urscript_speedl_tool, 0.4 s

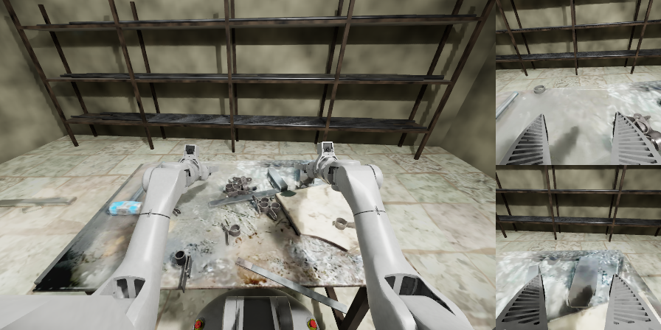R 270 449 751, 2 45 89, 100 -1 -2, 119. L -198 455 749, 1 46 89, 100 3 -2, 119. Base. Camera 589, 0 51 86, 100 1 0

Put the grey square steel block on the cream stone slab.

speedl(in_tool([0.000, 0.000, 0.000, 0.00, 0.00, 0.00]), a=5) # right
rq_move(2) # right
speedl(in_tool([0.000, 0.000, 0.000, 0.00, 0.00, 0.00]), a=5) # left
rq_move(2) # left
set_base([0.049, -0.003, 0.000])
